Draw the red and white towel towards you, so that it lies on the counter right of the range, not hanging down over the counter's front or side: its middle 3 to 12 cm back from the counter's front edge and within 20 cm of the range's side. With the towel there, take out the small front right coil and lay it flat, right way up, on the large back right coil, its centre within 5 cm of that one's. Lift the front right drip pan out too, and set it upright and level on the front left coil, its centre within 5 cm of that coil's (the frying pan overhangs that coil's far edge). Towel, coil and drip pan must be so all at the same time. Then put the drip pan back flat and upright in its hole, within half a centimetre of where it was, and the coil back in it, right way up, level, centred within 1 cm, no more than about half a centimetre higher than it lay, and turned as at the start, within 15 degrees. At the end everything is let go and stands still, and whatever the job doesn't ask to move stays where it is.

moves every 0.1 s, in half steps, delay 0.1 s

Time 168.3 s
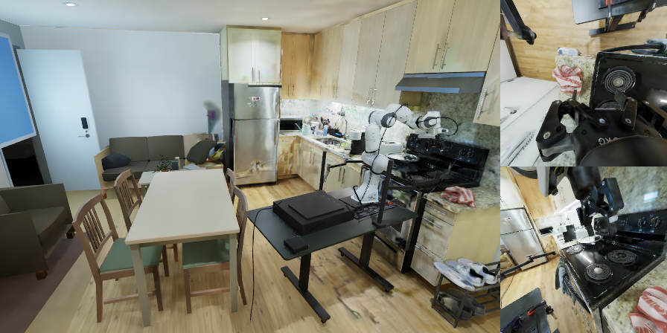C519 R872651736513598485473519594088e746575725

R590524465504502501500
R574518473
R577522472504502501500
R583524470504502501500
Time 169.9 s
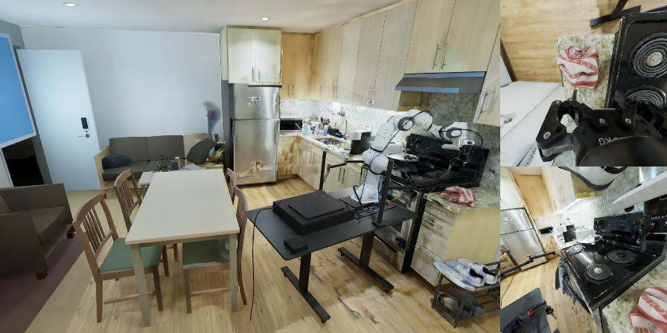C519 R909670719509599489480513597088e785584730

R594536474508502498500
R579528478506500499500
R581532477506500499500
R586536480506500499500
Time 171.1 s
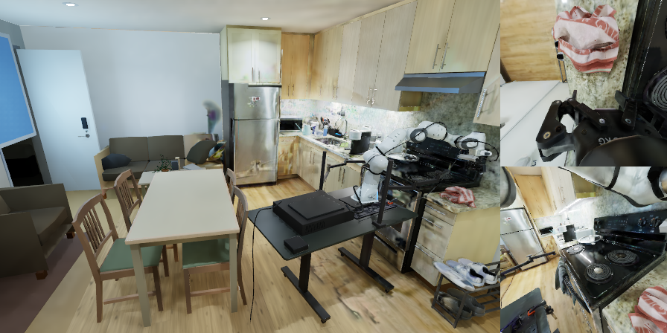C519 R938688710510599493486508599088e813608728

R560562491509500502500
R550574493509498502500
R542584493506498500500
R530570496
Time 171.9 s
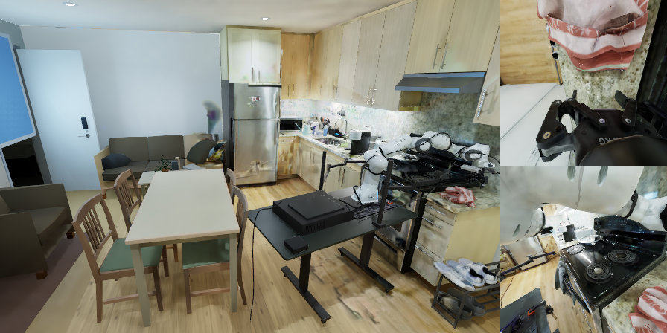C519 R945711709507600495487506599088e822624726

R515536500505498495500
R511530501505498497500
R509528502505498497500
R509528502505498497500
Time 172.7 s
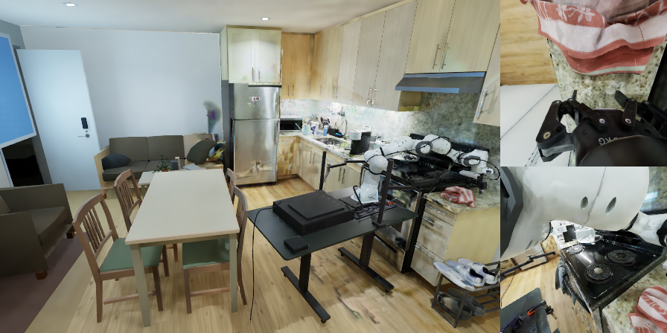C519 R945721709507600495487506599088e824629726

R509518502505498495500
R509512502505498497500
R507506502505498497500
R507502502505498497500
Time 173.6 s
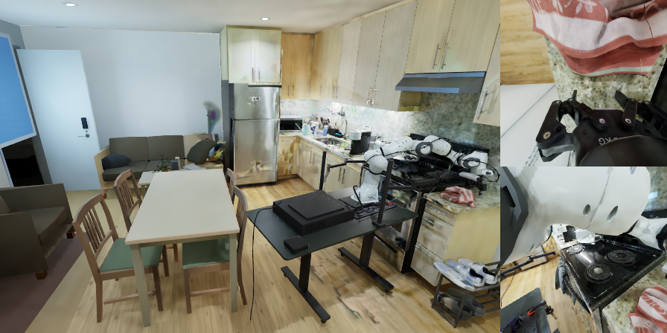C519 R946723709509600497486505599088e824630726

hold
hold
hold
hold
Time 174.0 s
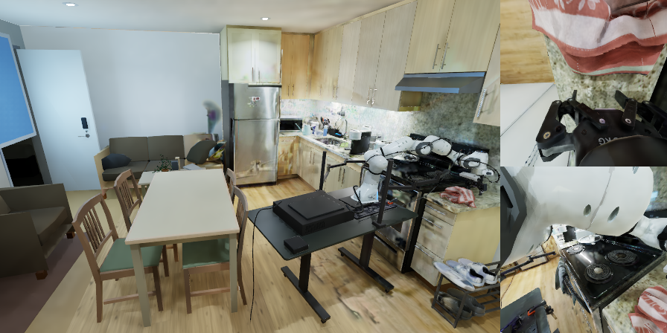C519 R946723709509600498486504599088e824630725

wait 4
R498508500
R498514500
R500516500
R500520500
R502520500
R502518500
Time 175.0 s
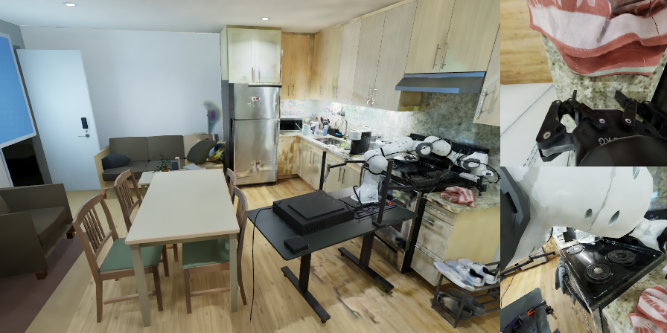C519 R946726709509600497486504599088e825631725

R502518500
R504518499
R504518499
R504518499
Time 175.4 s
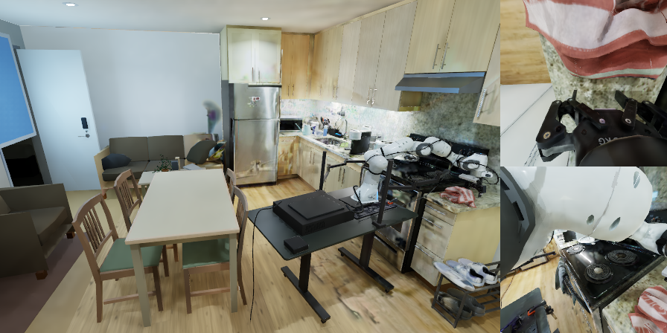C519 R946728709509600497486504599088e825632725

R504520499
R504518499
R504518499
R504520499
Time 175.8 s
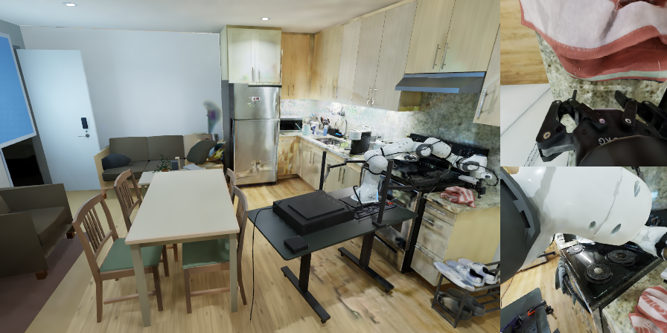C519 R946731709509600497486504599088e825634725

R504518499
R504518499
R504518499
R504518499
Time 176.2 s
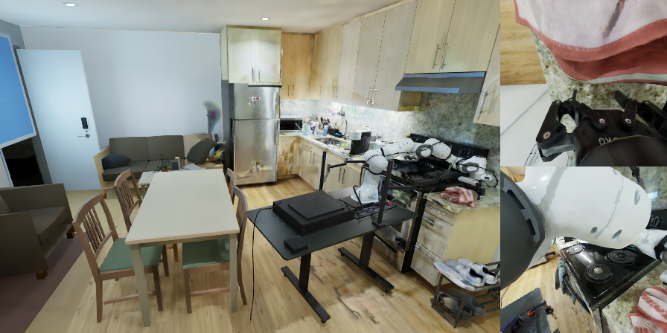C519 R946733709509600497485504599088e826635725

R500500500
hold
hold
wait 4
R477498498500500502500
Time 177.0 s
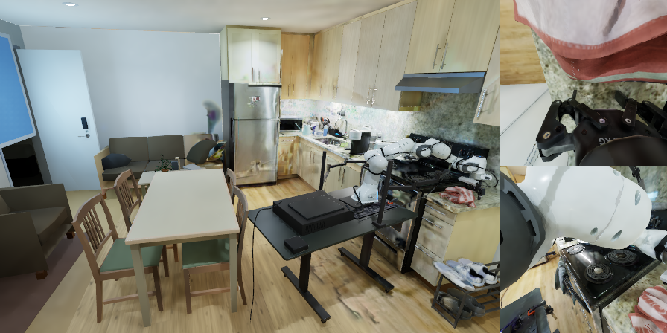C519 R946733709509600497486504599088e826634725

R456494497
R435494496500500506500
R416494495498500509500
R404494496499500511500
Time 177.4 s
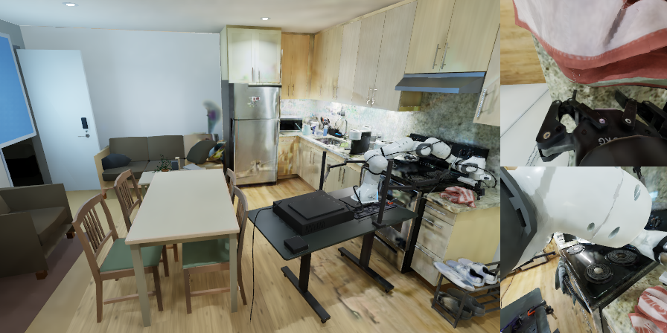C519 R943733708510600498486504599088e824630725

R398494495497500511500
R394492496497500511500
R392492497497498511500
R398490495496498509500
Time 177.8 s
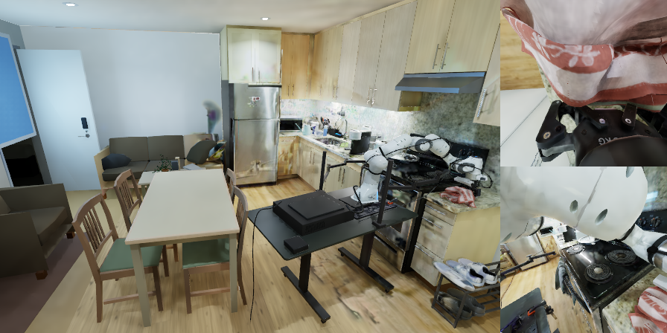C519 R933733708506600498488502599088e820621725

R406490495494498508500
R416490495494498508500
R433490495493498506500
R442490492493498506500
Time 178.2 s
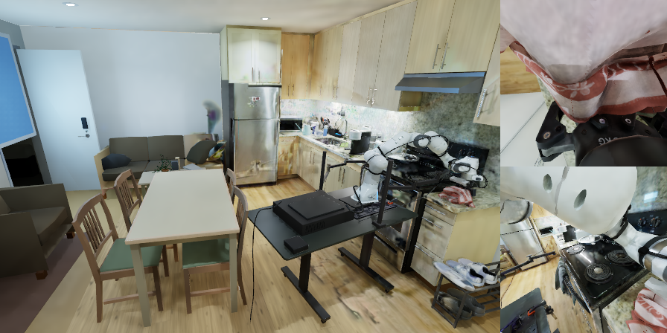C519 R925733708505600499488502599088e817615725

R448488489493498506500
R453488487493498506500
R455488487493498504500
R457488486493498504500
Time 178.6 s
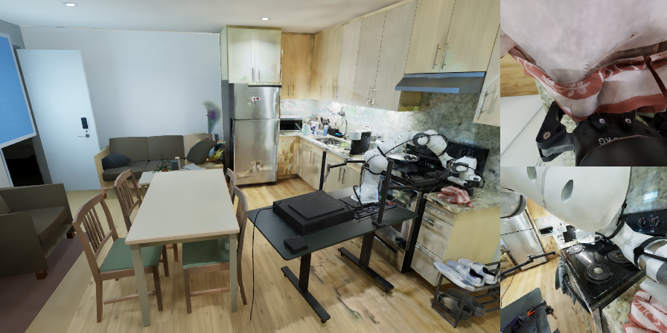C519 R920734708503600499488501599088e815611725

R457488486493498504500
R460488488493498504500
R466488488493498504500
R472488488493498504500
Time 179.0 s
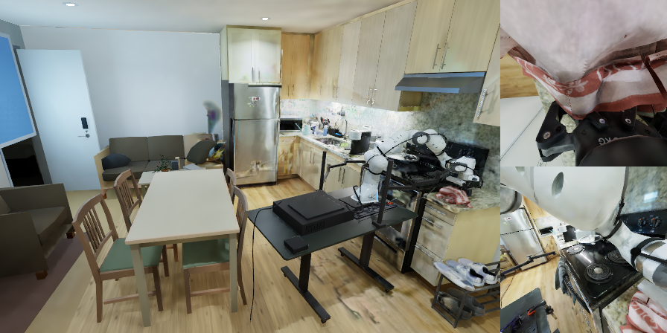C519 R917734708502600499488501599088e814609725

R479488489493496504500
R481486488492496502500
R481486488492496502500
R481486488492498502500
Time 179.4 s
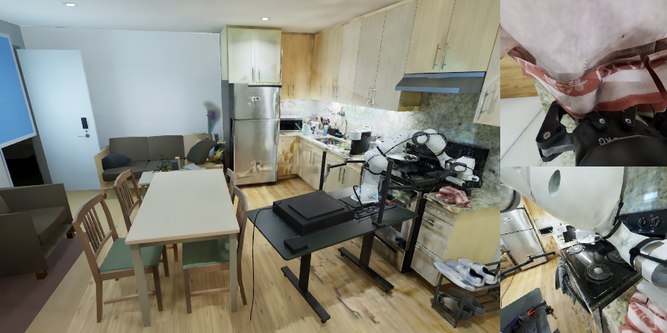C519 R916734707502600499488502599088e813608726

R483488490492498502500
R490490494
R495494497
hold
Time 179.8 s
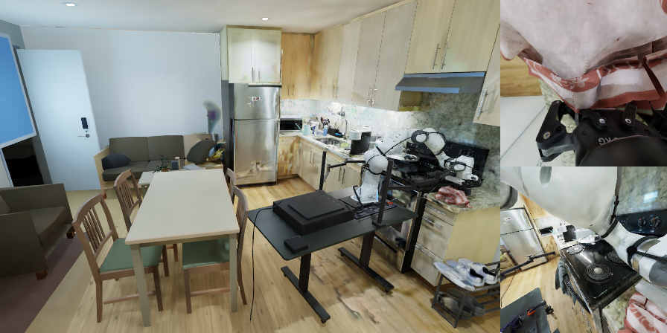C519 R914732706501600496486505599088e812607727

hold
hold
R502502501
R502502501
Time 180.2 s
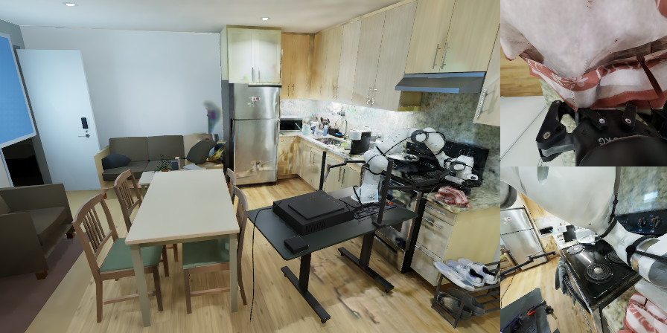C519 R914732706501600495486505599088e812607727

R502502501
R502502501
R502502501
R502502501
R502502501
R502502501
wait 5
R517482504
R531462507
R532428512
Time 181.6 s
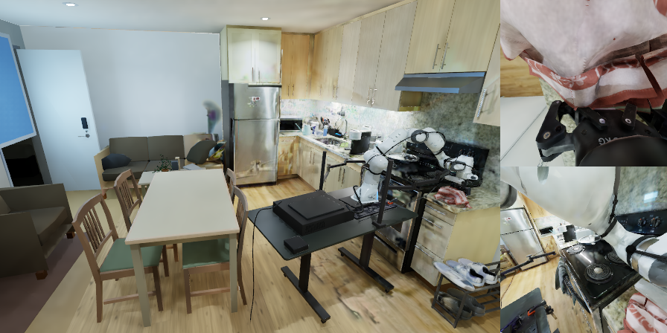C519 R916730707502600495487505599088e812606727

R523402517
R504376522
R486358524501500506500
R457358536503496505460
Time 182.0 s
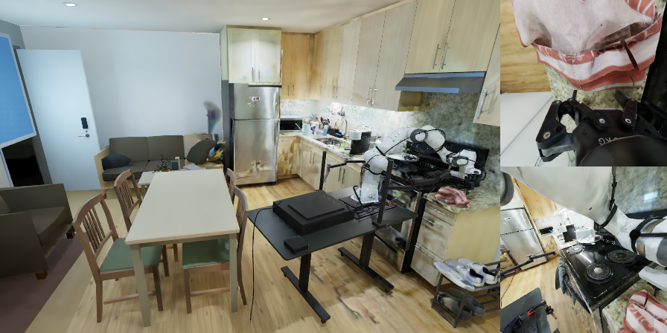C519 R920716709504600495487506599088e809603728

R435364543504492507460
R414396551504486507460
R398426555504482507469
R394450554506480507478
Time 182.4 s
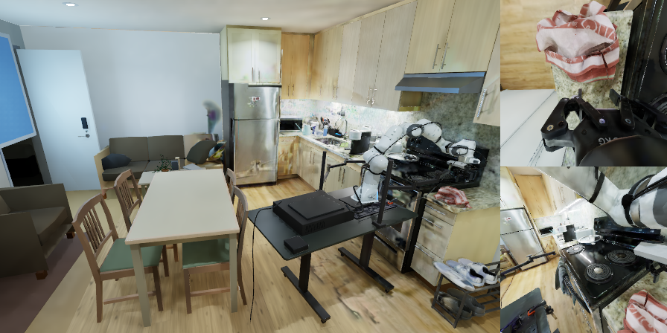C519 R915699716503600496483505598059e800594729

R390460553506476507487
R391462551506474507500
R398464547505476505500
R418470533505480503500
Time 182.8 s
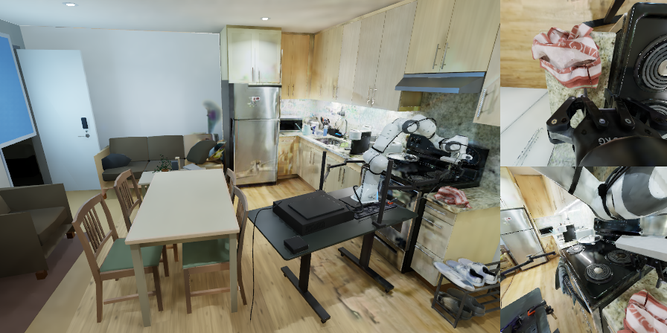C519 R903695723501600498474502596045e790587729

R427472529505482503500
R436476523504484501500
R444478523502484501500
R450480521502486501500
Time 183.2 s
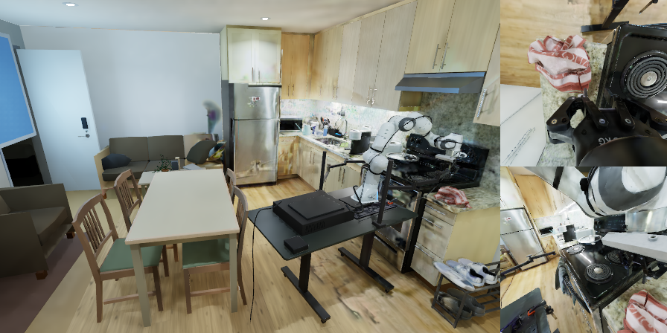C519 R896692727501600499469501595045e784583729

R457482519502486501500
R463484516502488501500
R466484511502488501500
R468486510502490501500
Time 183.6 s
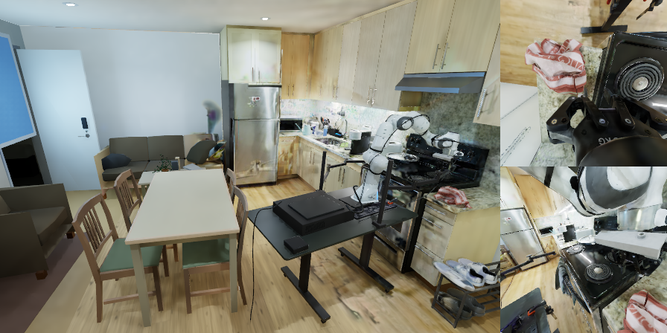C519 R891691730500600500465500594045e779581729

R468484510502490501500
R469486510502490501500
R473486509502492500500
R479488505502492500500
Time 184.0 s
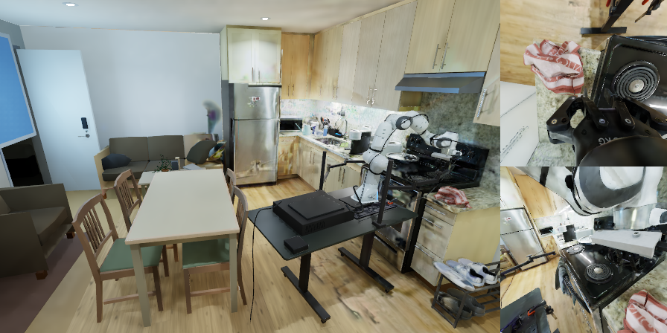C519 R889690731500600500463500593045e777580729

R482490503502492500500
R486492502502494500500
R488492501502494500500
R488492501502494500500
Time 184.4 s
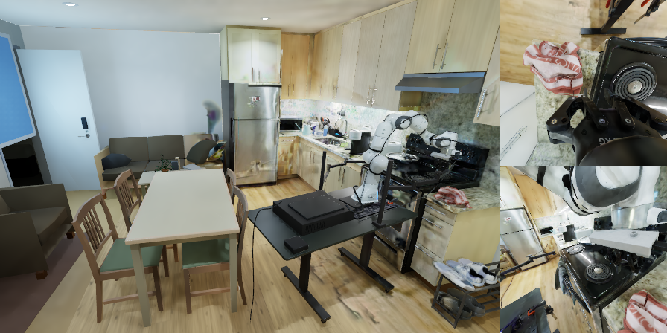C519 R888689731500600500462500593045e776580729

R490492502
R492494502
R496496501
hold
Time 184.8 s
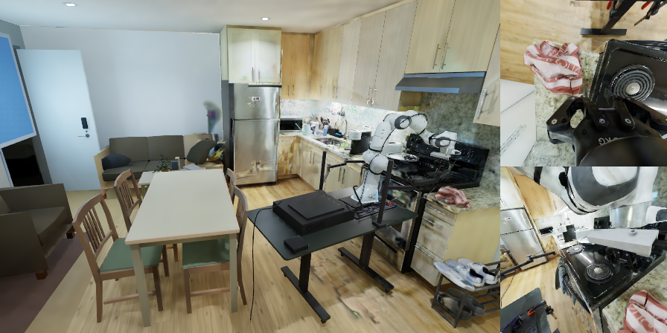C519 R887688731500600501460500592045e775579729

hold
hold
hold
hold
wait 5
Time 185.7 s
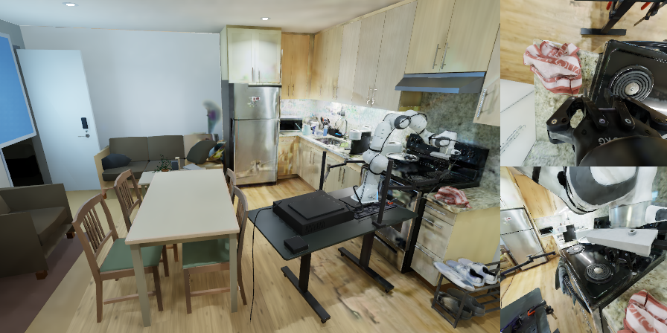C519 R887688731500600501460499592045e774579729

hold
hold
R491506523498486499500
R478510545493470496500
R467512566490460494500
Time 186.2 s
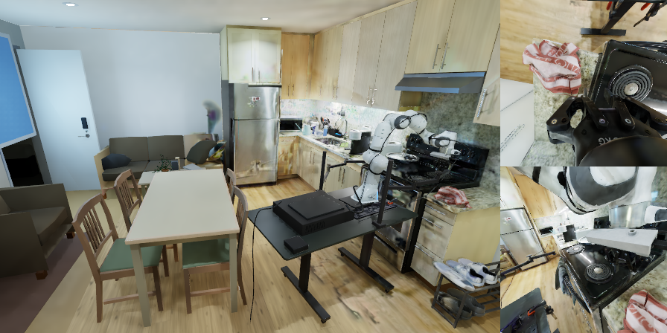C519 R886689733500600501456499590045e774579730

R459512574487454491500
R455508573487450489500
R451504568486448487500
R450502562486448487500
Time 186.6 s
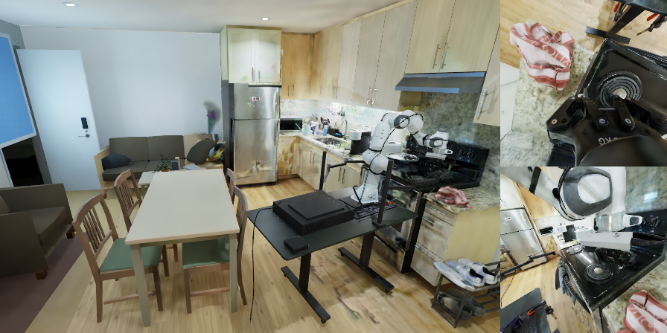C519 R882692746503600498436504577045e771578731

R449502560486450485500
R448506563485450483500
R445508568487450481500
R442510571489450480500
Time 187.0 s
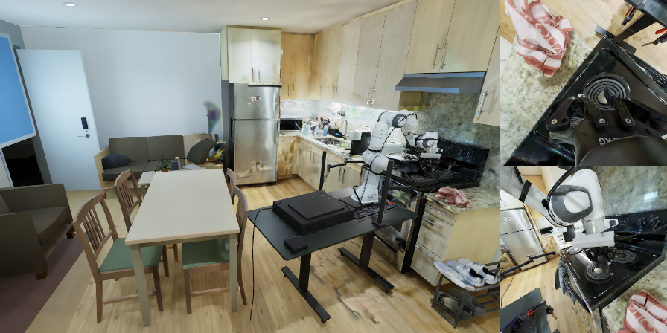C519 R877694755509599494422511561045e767577732

R439512569488450478500
R438512565490450478500
R440512563490450478500
R455506542494464483500
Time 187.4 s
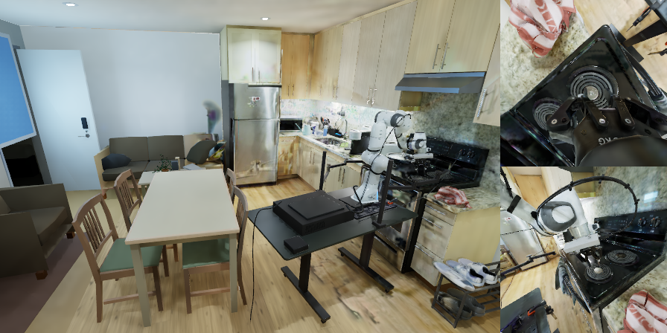C519 R869698768520598494410521537045e761576733

R463514532494470485500
R473518525494474485500
R479522522494476485500
R484526517495484489500
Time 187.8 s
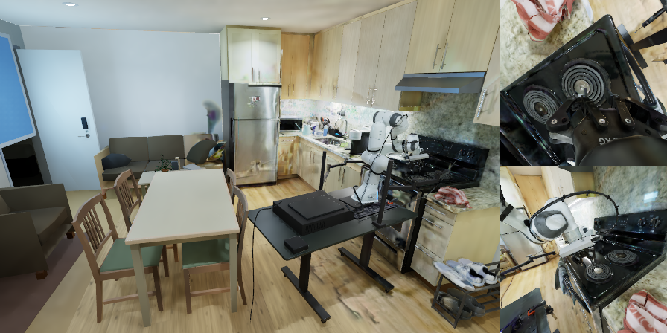C519 R865701773527596494407527523045e759575733

R489526513498492490500
R496524509500498492500
R500524508500500492500
R504524507500500494500
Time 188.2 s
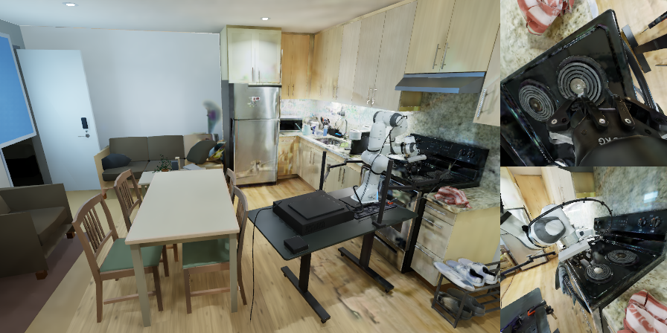C519 R863704774530595494407530519045e760576734

R503524505500500494500
R503524505
R503522505
R501516506
